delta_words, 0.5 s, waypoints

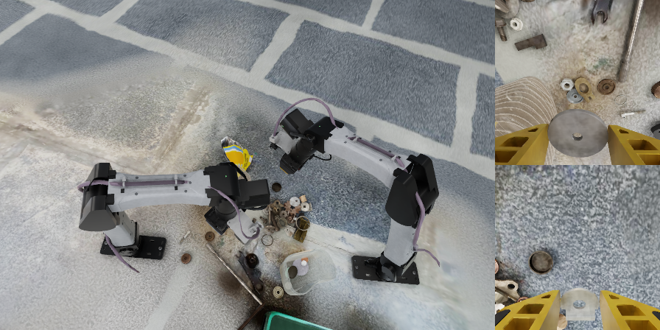R 154 781 424, -19 97 14, 62 1 78, 28. L -47 740 216, -4 100 -1, -66 -3 -75, 42. Camera 888, 1 88 47, 100 -2 0

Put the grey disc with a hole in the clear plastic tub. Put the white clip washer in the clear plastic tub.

R left 10 up 62 near 11 tipaway 8 ccw 3 tipleft 10 close 4 L right 5 up 60 away 61 tipnear 3 ccw 26 tipright 11 close 5
